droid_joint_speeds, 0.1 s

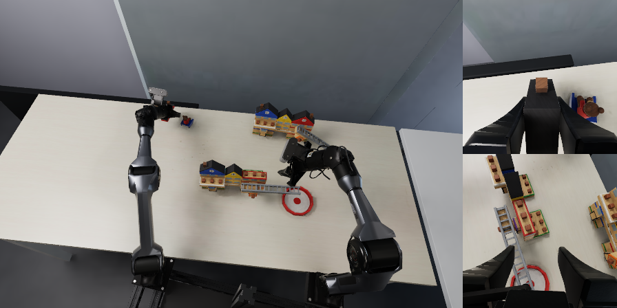R joints 19 92 -78 32 62 -69, 345 -116 244, 28 52 -81, 93 -35 10, 56. L joints 8 148 -140 -25 45 30, 656 392 100, 71 -8 -70, -12 -99 -1, 31. Camera -120 43 1056, 51 3 -86, 10 -99 3

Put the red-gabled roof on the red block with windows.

[-0.20, -0.13, 0.12, -0.21, -0.10, 0.23, 0.42, -0.08, -0.39, 0.38, -0.14, 0.14, 0.23, 0.79]
